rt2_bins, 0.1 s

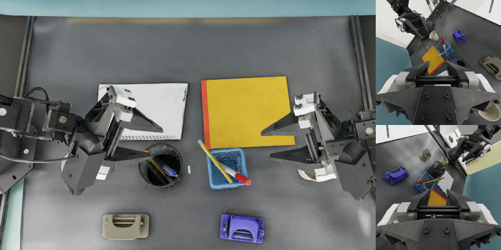R -25 -144 198, -6 87 -50, 66 41 63, 47. L -27 70 224, -5 -83 -56, -72 42 -55, 47. Camera -160 -8 785, 28 3 -96, 1 -100 -2

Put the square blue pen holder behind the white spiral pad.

0 127 129 123 121 117 136 90 126 122 122 136 117 120 91
